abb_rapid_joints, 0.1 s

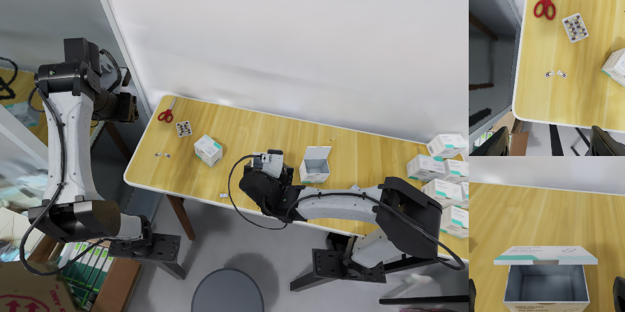R joints 68 91 43 -1 55 43, 257 -41 120, 90 5 -43, 5 -100 0, 98. L joints 14 78 97 -85 7 12, 272 356 300, 44 -2 -90, 0 -100 2, 56. Camera -156 41 862, 51 2 -86, 9 -100 2
T_ROB_R: MoveAbsJ [68.0,90.6,43.3,-1.2,55.2,42.9], vmax, fine, tool0;
T_ROB_R: g_MoveTo 98.2;
T_ROB_L: MoveAbsJ [13.8,77.6,97.3,-84.8,6.7,11.7], vmax, fine, tool0;
T_ROB_L: g_MoveTo 56.3;

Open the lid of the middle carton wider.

T_ROB_L: MoveAbsJ [13.6,77.2,97.1,-84.5,6.6,11.7], vmax, fine, tool0;
T_ROB_L: g_MoveTo 56.4;
